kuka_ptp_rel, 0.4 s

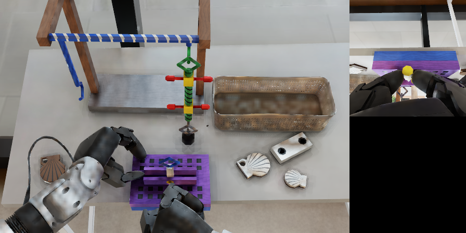R joints -31 -36 85 -19 -106 22 4, 235 27 54, 71 0 -71, -2 100 -1, 10, tips -18 91 121, -16 109 113, -53 60 56. L joints -27 47 -44 -8 -20 40 15, 320 102 42, 2 -66 -75, 100 3 1, 26, tips 2 64 127, 2 98 131, 42 40 58. Camera -3 -1 702, 55 5 -83, 6 -100 -2

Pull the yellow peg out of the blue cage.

R: PTP_REL {A1 4.24, A2 -11.10, A3 -1.77, A4 -10.22, A5 -0.10, A6 4.67, A7 4.65}
R: GRIP(0.0)
L: GRIP(32.2)
